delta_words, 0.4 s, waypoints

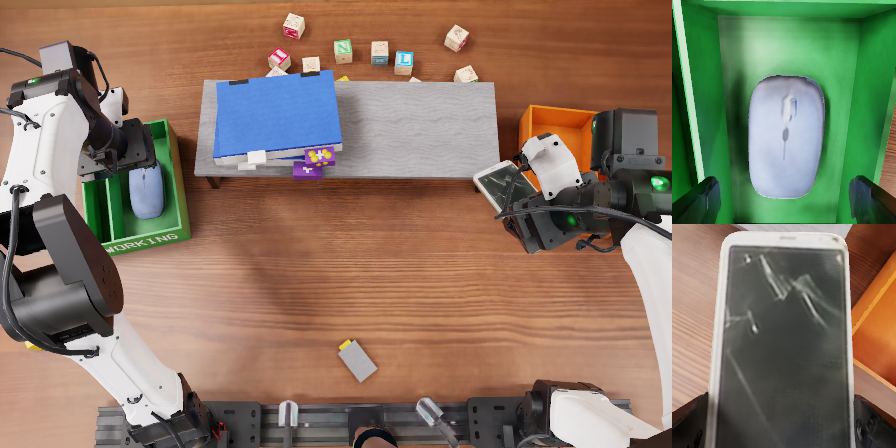R 255 734 251, -22 94 28, 89 8 45, 69. L -338 811 363, -1 99 13, 98 -2 22, 67. Camera 902, -2 95 31, 100 2 0

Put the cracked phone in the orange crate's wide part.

R right 75 down 20 away 83 tipnear 7 cw 25 tipright 5 close 41 L right 0 close 1
